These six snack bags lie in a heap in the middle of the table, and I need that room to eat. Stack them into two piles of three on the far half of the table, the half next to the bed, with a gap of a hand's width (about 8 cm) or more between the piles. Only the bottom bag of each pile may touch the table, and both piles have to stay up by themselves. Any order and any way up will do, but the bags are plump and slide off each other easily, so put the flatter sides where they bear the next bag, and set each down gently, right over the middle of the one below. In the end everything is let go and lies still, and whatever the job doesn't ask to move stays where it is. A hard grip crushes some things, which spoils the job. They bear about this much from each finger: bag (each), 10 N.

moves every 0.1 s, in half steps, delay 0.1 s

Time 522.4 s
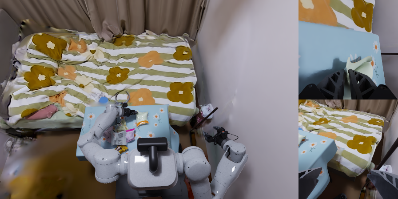C562 R605787345467558574592502539079e580763237 L482837397571566524570430488004e414760310

L524500501500466500500
L525500489500462498500
L521500486500462498500
L518500483500462498500
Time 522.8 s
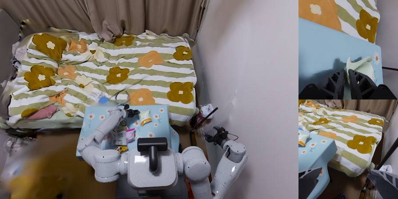C562 R605787345467558574592502539079e580763237 L486837397561567543572430507004e414763304

L516500481498462498500
L515500479498462498500
L517500479498464498500
L520500476498464498500
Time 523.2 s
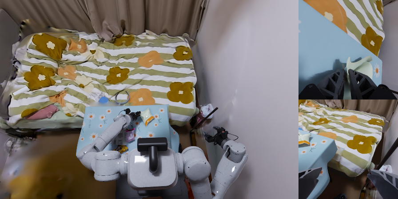C562 R605787345467558574592502539079e580763237 L488837395547567558567430526004e416768294

L519500478500462498500
L519500478500464498500
L517500477498468498500
L512500484498480500500
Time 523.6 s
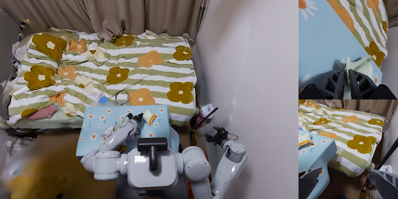C562 R605787345467558574592502539079e580763237 L490837391530566569557430543004e421773288

L509500488500482500500
L506500489500478500500
L514500483498478498500
L511500488500484498500
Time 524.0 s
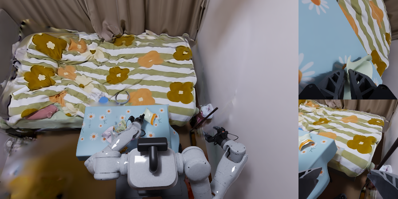C562 R605787345467558574592502539079e580763237 L491837389519567572550430551004e425776285

L508500490500486500500
L506502489500486500500
L510500490500486498500
L506502489500488500500
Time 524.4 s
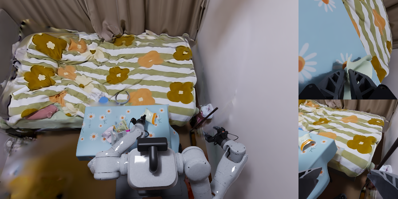C562 R605787345467558574592502539079e580763237 L493837387512566574544430556004e430778284

L506502491500488500500
L504502491498490500500
L504502491498490500500
L504500493500488500500
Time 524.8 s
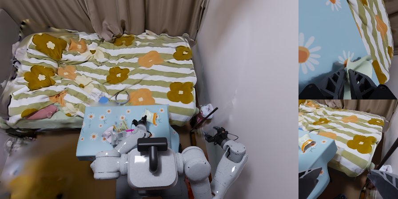C562 R605787345467558574592502539079e580763237 L493837386506566574539430559004e433779283

L506502491500488500500
L506504491500490500500
L504502491500490500500
L504502491500488500500
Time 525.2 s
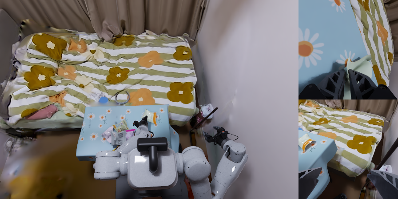C562 R605787345467558574592502539079e580763237 L494837384500566575534429562004e437780282

L504502491500488500500
L504504493498494500500
L501504496
hold
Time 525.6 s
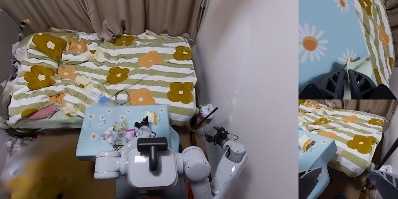C562 R605787345467558574592502539079e580763237 L495837383496566575531430564004e439781281

hold
hold
L500502500500500502524
L500500500500500502524
L500498500500500500515
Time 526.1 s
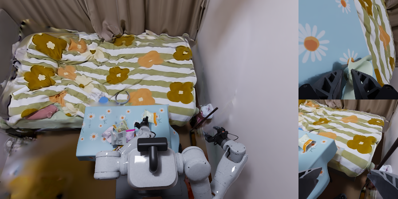C562 R605787345467558574592502539079e580763237 L494837383496567574531430565025e439781281

L502498502
hold
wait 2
L500492492
L500482484
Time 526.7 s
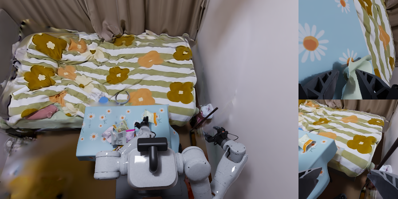C562 R605787345467558574592502539079e580763237 L495837383496567574531430565027e439781281

L500476480
L503478478
L503486484
L502482490e504502482
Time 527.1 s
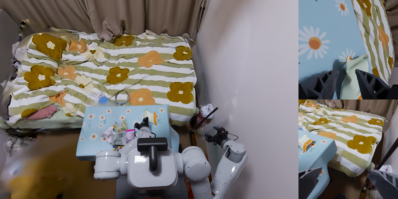C562 R605787345467558574592502539079e580763237 L495833380496567574531430564027e438781279

L500476492e504502482
L502470492
L502470492
L499470494
